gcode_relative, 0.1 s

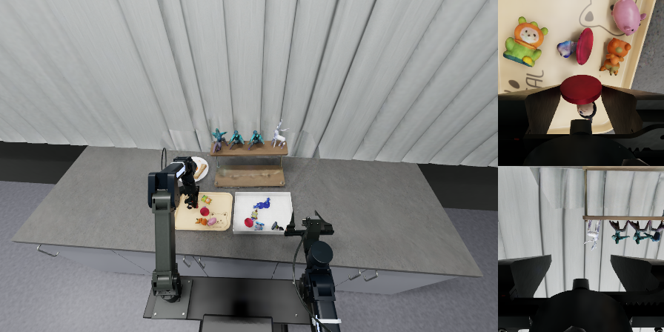R 244 -236 276, 100 3 -6, -3 100 -1, 84. L 390 252 76, -29 -7 -95, -94 -13 30, 45. Camera -107 -34 987, 63 2 -77, 2 -100 0

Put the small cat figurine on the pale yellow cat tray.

T2 G91 G1 X0.3 Y0.8 Z-5.4 A0.1 B0.2 C0.1 S0.0
